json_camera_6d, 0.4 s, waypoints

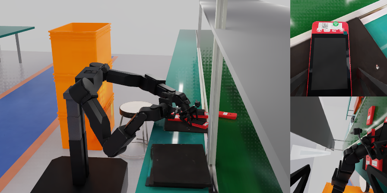R 161 30 1675, 66 -33 67, 13 93 33, 100. L 294 158 1858, 48 87 -6, -59 27 -76, 77. Base. Camera 803, 0 -94 -34
{"right": {"position": [0.161, 0.030, 1.675], "rotation": [0.739, 0.133, -0.660, 0.128, 0.935, 0.332], "gripper": 0.100}, "left": {"position": [0.294, 0.158, 1.858], "rotation": [0.647, -0.402, -0.647, -0.592, 0.270, -0.759], "gripper": 0.077}, "base": [0.000, 0.000, 0.000]}

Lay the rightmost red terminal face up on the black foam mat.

{"right": {"position": [0.161, 0.030, 1.675], "rotation": [0.739, 0.132, -0.660, 0.129, 0.934, 0.332], "gripper": 0.099}, "left": {"position": [0.277, 0.102, 1.843], "rotation": [0.643, -0.395, -0.656, -0.594, 0.283, -0.753], "gripper": 0.078}, "base": [0.000, 0.000, 0.000]}
